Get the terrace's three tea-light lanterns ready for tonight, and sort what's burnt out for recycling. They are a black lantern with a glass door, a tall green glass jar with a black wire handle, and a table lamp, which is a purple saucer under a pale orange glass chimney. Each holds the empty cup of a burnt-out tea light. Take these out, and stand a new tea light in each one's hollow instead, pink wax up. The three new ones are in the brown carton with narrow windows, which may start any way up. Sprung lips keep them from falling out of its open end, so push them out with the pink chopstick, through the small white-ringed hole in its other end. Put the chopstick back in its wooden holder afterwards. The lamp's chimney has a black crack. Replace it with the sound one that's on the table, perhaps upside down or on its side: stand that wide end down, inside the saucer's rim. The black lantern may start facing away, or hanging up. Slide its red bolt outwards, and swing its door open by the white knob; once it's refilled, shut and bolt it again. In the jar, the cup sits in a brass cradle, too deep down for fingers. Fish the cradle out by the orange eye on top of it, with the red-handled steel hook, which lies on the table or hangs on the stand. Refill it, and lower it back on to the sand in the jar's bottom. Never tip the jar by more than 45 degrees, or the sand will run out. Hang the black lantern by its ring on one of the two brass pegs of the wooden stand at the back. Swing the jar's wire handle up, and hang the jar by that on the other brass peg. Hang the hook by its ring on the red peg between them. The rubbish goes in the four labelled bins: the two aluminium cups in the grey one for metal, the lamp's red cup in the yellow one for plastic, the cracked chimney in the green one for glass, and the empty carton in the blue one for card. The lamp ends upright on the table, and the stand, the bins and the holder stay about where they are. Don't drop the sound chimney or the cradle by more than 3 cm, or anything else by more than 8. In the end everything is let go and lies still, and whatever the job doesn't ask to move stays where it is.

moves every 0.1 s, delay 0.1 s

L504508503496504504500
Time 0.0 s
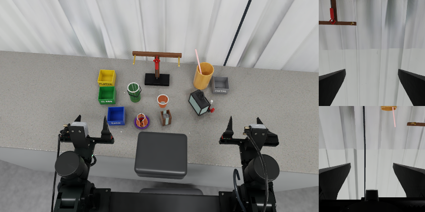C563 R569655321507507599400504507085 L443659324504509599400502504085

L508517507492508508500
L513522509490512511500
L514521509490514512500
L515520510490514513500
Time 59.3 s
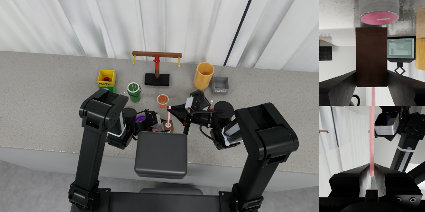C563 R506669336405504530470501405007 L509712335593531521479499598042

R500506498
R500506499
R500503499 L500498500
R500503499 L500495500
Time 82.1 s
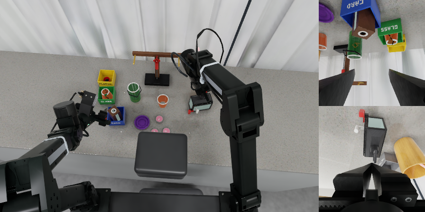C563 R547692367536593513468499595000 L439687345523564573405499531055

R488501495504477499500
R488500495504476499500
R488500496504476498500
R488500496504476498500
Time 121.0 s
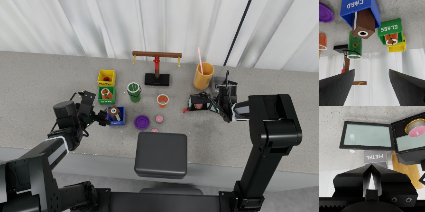C563 R572708367521576561406500533000 L439687345523564573405499531055

R504501501
R504501501
R504501501
R504501501
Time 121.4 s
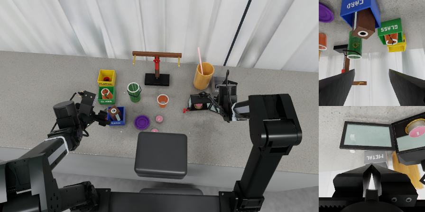C563 R572708367521576561406500533000 L439687345523564573405499531055

R503500500
R502500500
R502500500
hold
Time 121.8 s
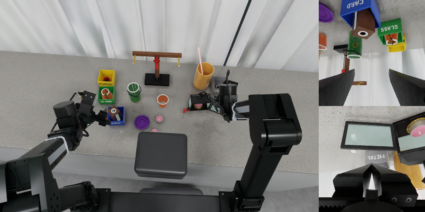C563 R573708367522576560406500534000 L439687345523564573405499531055

hold
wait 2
R499514499
R498528499500501500500
R496523485
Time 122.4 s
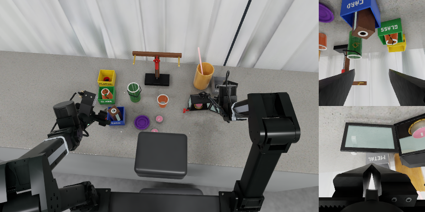C563 R573712367523577560406501535000 L439687345523564573405499531055

R495509474
R488502469
R481500471
R472498479
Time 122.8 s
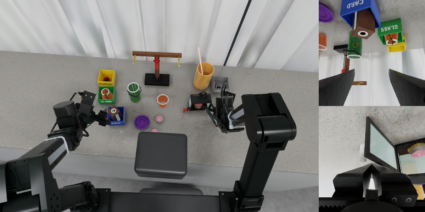C563 R571717357524577559407501536000 L439687345523564573405499531055

R469497484
R466497494
R466498500
R468499510
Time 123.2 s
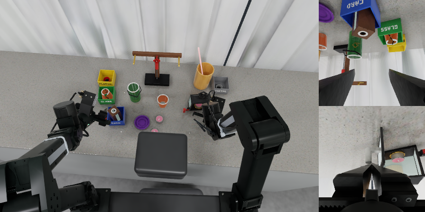C563 R559716352523576561406501534000 L439687345523564573405499531055

R472501515
R481501517
R487501516
R494501513
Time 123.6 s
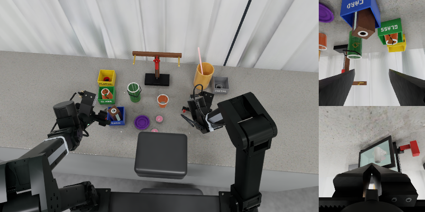C563 R549716359523576561406500535000 L439687345523564573405499531055

R497501511
R499501505
hold
R500496494
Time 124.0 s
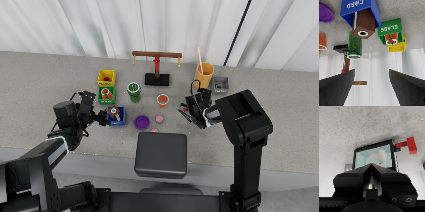C563 R547716362524576560407501535000 L439687345523564573405499531055

R501494488
R500493486
R499495491
R500495493
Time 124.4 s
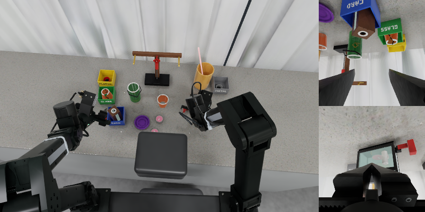C563 R548715358524576560406501535000 L439687345523564573405499531055

R501495493
R500494492
R500495492
R500495492
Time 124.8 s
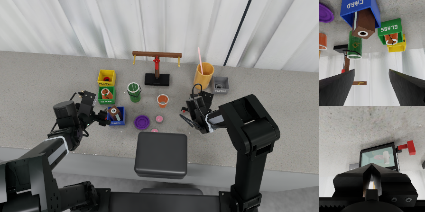C563 R548714356524576560406501535000 L439687345523564573405499531055

R500495493
R499496495
R500498497
R500499498
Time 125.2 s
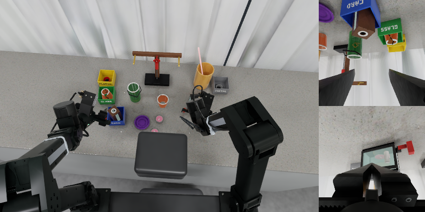C563 R548713354524576560406501535000 L439687345523564573405499531055

hold
hold
hold
hold
hold
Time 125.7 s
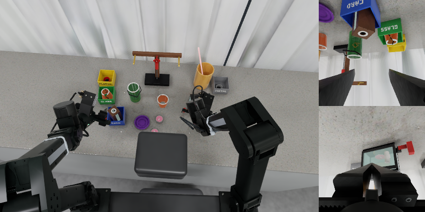C563 R548712354524576560406501535000 L439687345523564573405499531055

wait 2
R486489500501493501500
R472478499503486500500
R461482500504480500500
R459493499503478499500
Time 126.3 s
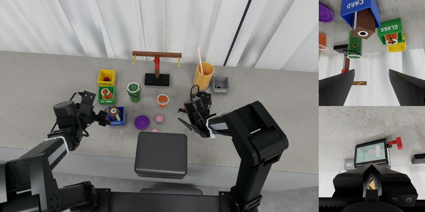C563 R542707353517574565403499526000 L439687345523564573405499531055

R473500499502485499500
R476509501502486500500
R473520501503485500500
R473519500502486500500
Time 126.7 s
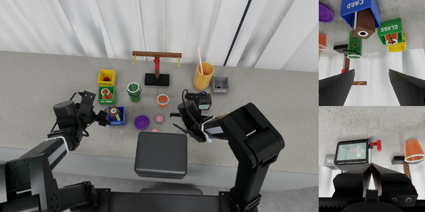C563 R532708353505572569400500507000 L439687345523564573405499531055

R479517506502489500500
R484518511502492501500
R489519516502495501500
R493517520501498501500
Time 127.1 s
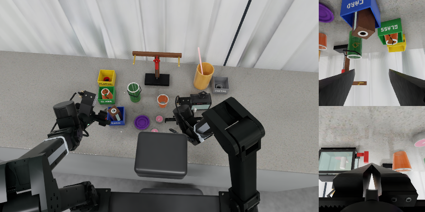C563 R525716354498571570400501496000 L439687345523564573405499531055

R501510516
R506506509
R509504504
R510503502
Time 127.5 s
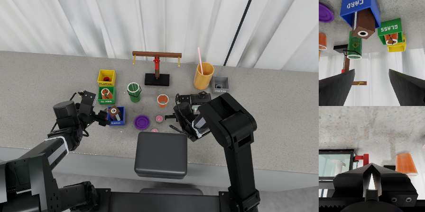C563 R526719359497570571400500496000 L439687345523564573405499531055

R511502501
R512502501
R507501501
R503500501
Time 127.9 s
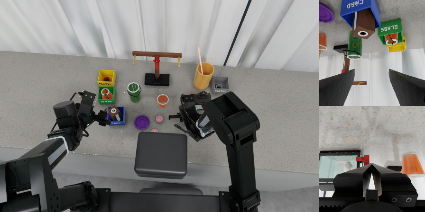C563 R530720359496571571400500495000 L439687345523564573405499531055

R498495496
R493491491
R493481486502500500500
R497475482
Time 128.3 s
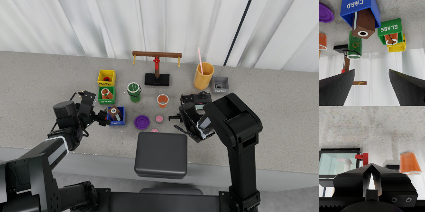C563 R529717357496570571400501494000 L439687345523564573405499531055

R511465494506501501540
R521459507510501501540
R528472515514500500539
R524487516514498500520
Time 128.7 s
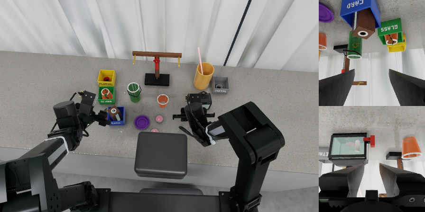C563 R535705356498563577400500497036 L439687345523564573405499531055

R518497513512497500507
R509496511509497501500
R507496510508497501500
R507497508507498501500
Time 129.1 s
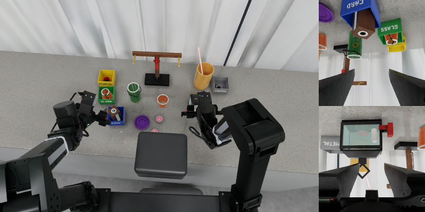C563 R543703360498553585400501497049 L439687345523564573405499531055

R507498507506498501500
R504498506506498501500
R503499505505497500500
R503499504504497500500
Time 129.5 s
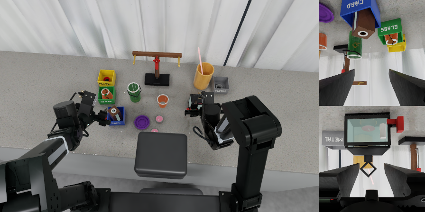C563 R546702363498546589400500497049 L439687345523564573405499531055

R504499504504498500500
R503500504504498501500
R501500503503498501500
R498499501
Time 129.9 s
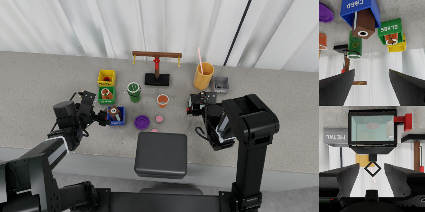C563 R549702364498543590400501497049 L439687345523564573405499531055

R497500500
R497501500
R497501500
R497501500
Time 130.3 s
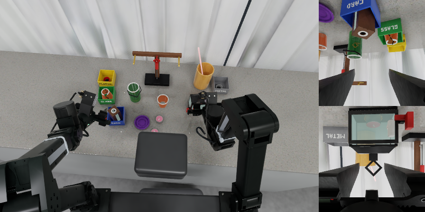C563 R549702364497542591400500497049 L439687345523564573405499531055

R498500500
hold
hold
hold
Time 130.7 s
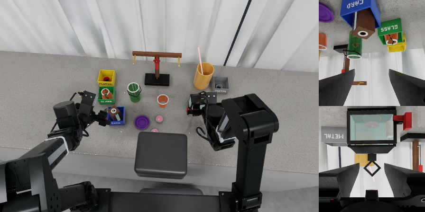C563 R548702364496542591400500495049 L439687345523564573405499531055

R500504509
R500508517
R499509520
R499510518
R499507511
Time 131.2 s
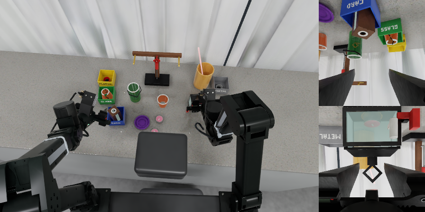C563 R548704371496541591400500495049 L439687345523564573405499531055

R500504503
R500502500499499499460
R500502500499499499460
R500502500499499500474
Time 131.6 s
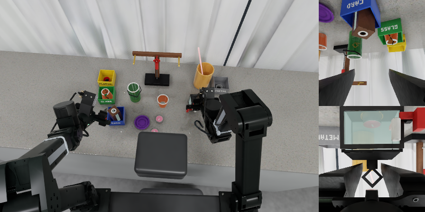C563 R548706372495541591400500495028 L439687345523564573405499531055

R500500500500500500490
R500500500500500500490
R500500500500500500490
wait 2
R500492500
R500484500
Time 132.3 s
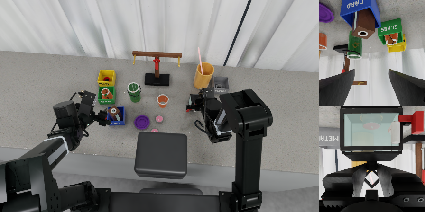C563 R548706372495542591400500494020 L439687345523564573405499531055

R488476508
R475468518503501501490
R468464526506501501490
R467465527507501503490
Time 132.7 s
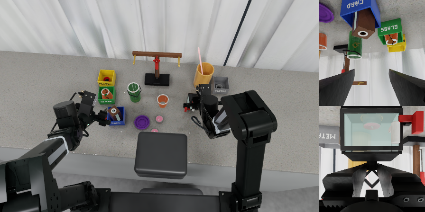C563 R543703374495547588400502493020 L439687345523564573405499531055

R475471524506503502490
R477472523505504502490
R477471524505503502490
R477471523506502503490
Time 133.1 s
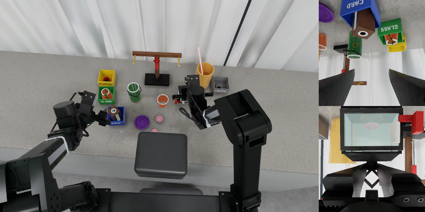C563 R532697380495547588400503493020 L439687345523564573405499531055

R484476517506503502490
R488479514506503502490
R490481514505503502490
R490479515505503502490
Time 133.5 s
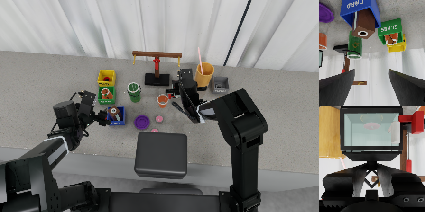C563 R525694384496547588400503494020 L439687345523564573405499531055

R491479514506502503490
R493480512506502503490
R494482511506502502490
R493481511506502502490
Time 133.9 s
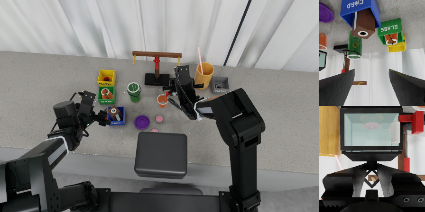C563 R522693387496547588400503494020 L439687345523564573405499531055

R492479512506502503490
R493479512506502503490
R496481510506503503490
R498483508506503502490
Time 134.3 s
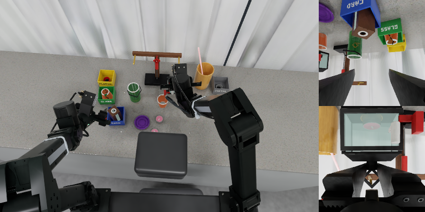C563 R520692388496547588400503494020 L439687345523564573405499531055

R499484508506502502490
R499483508507502503490
R499482508507502503490
R499481509507502503490
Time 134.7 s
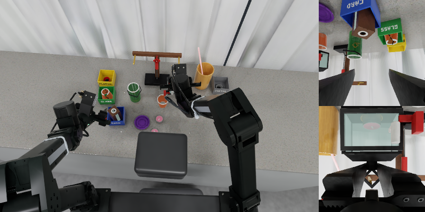C563 R520692388497547588400503495020 L439687345523564573405499531055

R499484507506502502490
R499489505504501502490
R500493502
R500496501
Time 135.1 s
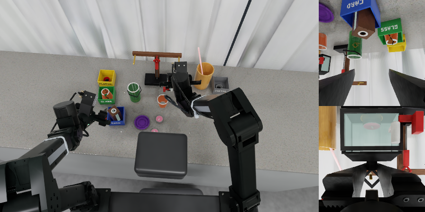C563 R520689390497543590400501496020 L439687345523564573405499531055

R500497501
R500498500
hold
hold
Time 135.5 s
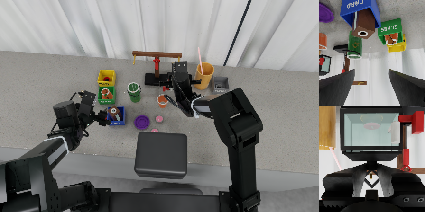C563 R520688390497543590400501497020 L439687345523564573405499531055

hold
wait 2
R501501507
R502501515
R502501520
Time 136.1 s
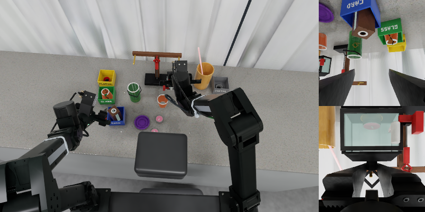C563 R520687392497542591400500497020 L439687345523564573405499531055

R502506519499501498490
R500509510498500498490
R499505509
R499503511
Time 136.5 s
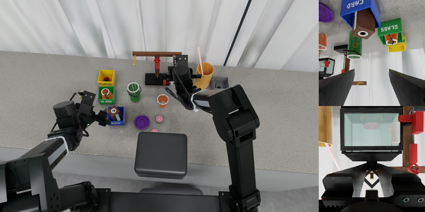C563 R521687398498541591400500498020 L439687345523564573405499531055

R499504512
R498505507
R498505503
R498505500
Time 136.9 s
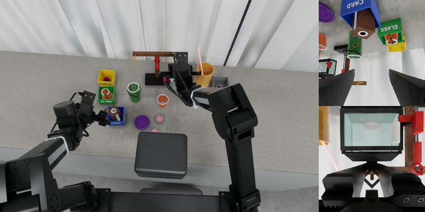C563 R521687401498541591400500498020 L439687345523564573405499531055

R498508500
R499510499
R498511499
R499512498
R499513498
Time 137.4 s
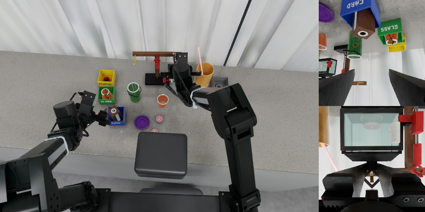C563 R521688401498541591400499498020 L439687345523564573405499531055

R499513498
R499511498
R498508498
R498506499
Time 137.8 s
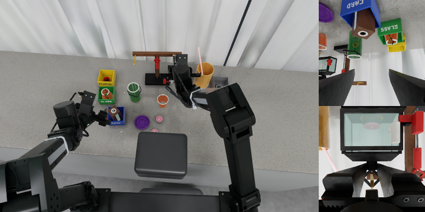C563 R521690401498541591400499498020 L439687345523564573405499531055

R498506499
R499507498
R498507498
R498505499
R499503499
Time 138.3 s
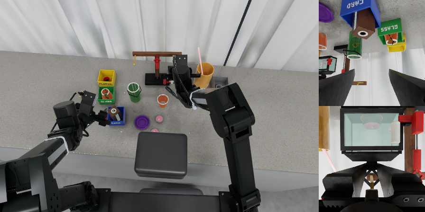C563 R521690401498541591400500498020 L439687345523564573405499531055

R499502499
R499502499
R499502499
R499502500
R499502499
R499502499
R499502499
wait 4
R500501500500500500525 L513508497499504500500
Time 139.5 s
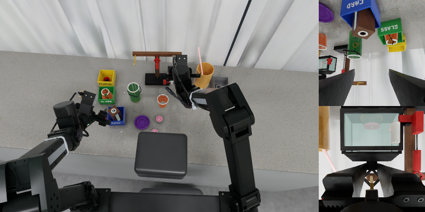C563 R521691401498541591400500498020 L439687345523564573405499531055

R501500500500500500525 L525517494499508501500
R501502499499500500517 L527519493499508501500
R504505499 L526517494500508501500
R504505499 L528517494500508501500
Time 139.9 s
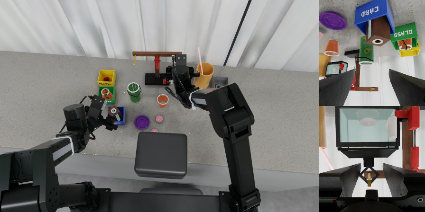C563 R520689401497539592400499497043 L448693343530565570408500540055

R504505498 L530519493500509501500
R504505498 L530519493500509501500
R504506498 L530519494500509501500
R504504499 L530519494500509501500
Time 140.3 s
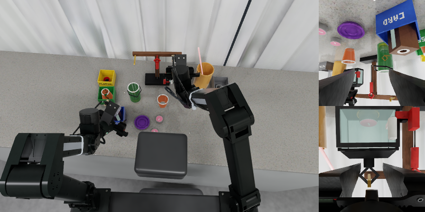C563 R520690401497540592400499497043 L460700340538567564414499551055

R503503499 L530519493500508501500
R502502499 L530519493499508501500
L530518493499509501500
R500497492 L530518493500509501500
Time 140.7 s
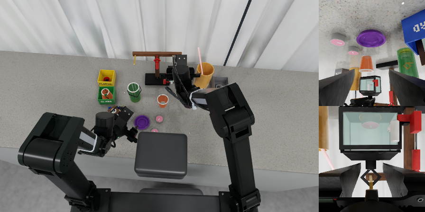C563 R520690401497541591400500497043 L472708337545569557422499562055

R500493484 L530519493500509501500
R499490480 L530518493500508501500
R507491477500499500500 L530519493500508501500
R516493473499499500500 L530519493499509501500
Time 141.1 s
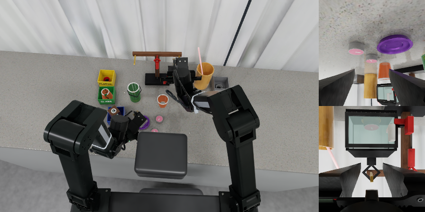C563 R521689394497542591400501496043 L484716334551570550430499572055

R517495477499499500500 L525516494499507501500
R518496478498498500500 L513509496500504500500
R519497475497497500500 L503504498
R522497473497497500500
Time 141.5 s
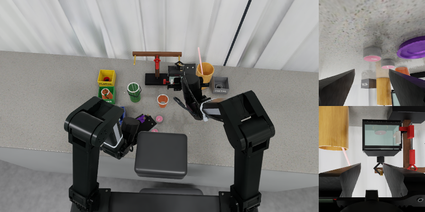C563 R529687384496546589400501495043 L492721332555570546437499577055

R522498472497497499500
R522498472497496499500 L499501498
R522498473497496500500 L499501499
R522499473497496500500
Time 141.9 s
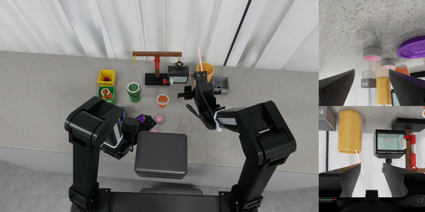C563 R538687373494550586400501492043 L492721332555570546437499577055

R522500472497496499500
R522500472496496499500
R522499471496496499500
R522500471496496499500
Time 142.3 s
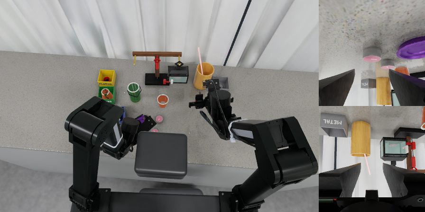C563 R548686362491554584401501489043 L492721332554570546436499577055

R522501471496496499500
R522500471496496499500
R521500471496496499500
R518500474496496499500
